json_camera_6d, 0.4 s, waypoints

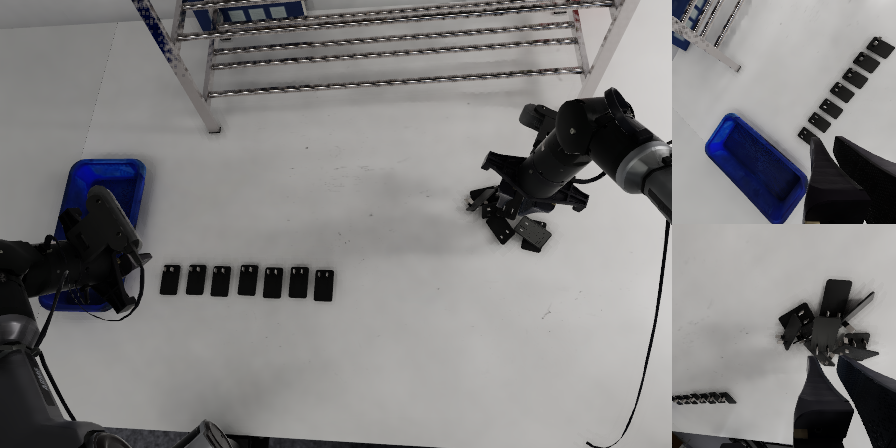R 261 -33 800, -11 36 93, 91 42 -5, 26. L -270 39 736, 33 -6 94, 57 81 -14, 19. Camera 823, -14 -39 -91
{"right": {"position": [0.261, -0.033, 0.800], "rotation": [0.410, -0.833, 0.372, 0.905, 0.421, -0.055], "gripper": 0.026}, "left": {"position": [-0.270, 0.039, 0.736], "rotation": [0.754, -0.583, -0.301, 0.569, 0.810, -0.145], "gripper": 0.019}}

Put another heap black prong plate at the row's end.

{"right": {"position": [0.261, -0.025, 0.823], "rotation": [0.406, -0.836, 0.368, 0.907, 0.418, -0.052], "gripper": 0.027}, "left": {"position": [-0.270, 0.039, 0.736], "rotation": [0.755, -0.584, -0.300, 0.570, 0.809, -0.143], "gripper": 0.020}}
